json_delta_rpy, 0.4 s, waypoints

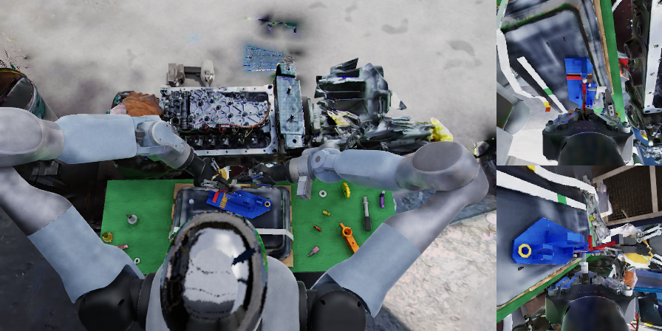R 380 7 626, -1 88 -48, 14 47 87, 13. L 330 26 676, -18 -65 -74, 96 -27 0, 6. Camera -28 -38 1726, 38 1 -92, 6 -100 1

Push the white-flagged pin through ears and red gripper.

{"right": {"position": {"x": 1.5, "y": -1.1, "z": -0.4}, "rotation": {"roll": 0.0, "pitch": -0.1, "yaw": 0.0}, "grip": 0.00}, "left": {"position": {"x": -1.8, "y": -2.3, "z": -3.5}, "rotation": {"roll": -0.6, "pitch": 0.5, "yaw": -0.5}, "grip": 0.00}}
